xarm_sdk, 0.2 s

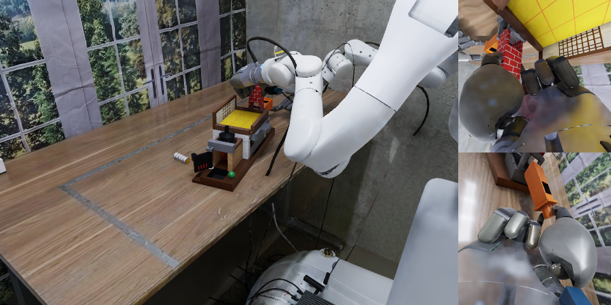R 564 -266 76, 54 84 0, 3 -2 100, 20, tips -67 -145 228, -65 -175 228, -38 -144 129, -10 -143 128, 2 -156 117. L 529 -106 161, 11 -49 -87, 98 21 0, 40, tips -66 139 223, -67 191 224, -30 148 125, -9 148 127, 6 160 114. Camera -58 863 550, 51 -71 -48, -81 -58 0
right.set_servo_cartesian([563.6, -265.8, 76.1, 89.8, -2.3, 147.4])
right.set_gripper_position(176)
right.move_thumb(-66.7, -145.2, 227.7)
right.move_index(-64.9, -174.7, 227.6)
right.move_middle(-38.3, -143.6, 128.7)
right.move_ring(-10.5, -143.2, 128.4)
right.move_little(1.7, -156.0, 117.0)
left.set_servo_cartesian([528.9, -106.1, 160.9, 179.7, 29.9, 102.2])
left.set_gripper_position(357)
left.move_thumb(-66.5, 139.3, 223.5)
left.move_index(-66.5, 191.0, 224.2)
left.move_middle(-30.3, 148.4, 124.5)
left.move_ring(-9.0, 148.2, 127.0)
left.move_little(6.5, 159.9, 113.7)

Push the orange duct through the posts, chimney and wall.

right.set_servo_cartesian([563.5, -265.8, 76.2, 89.8, -2.3, 147.4])
right.set_gripper_position(32)
right.move_index(-64.9, -174.6, 227.5)
right.move_middle(-38.3, -143.7, 128.6)
left.set_servo_cartesian([529.2, -104.6, 146.1, 180.0, 29.7, 102.5])
left.set_gripper_position(225)
left.move_thumb(-66.5, 139.2, 223.5)
left.move_index(-66.5, 191.1, 224.2)
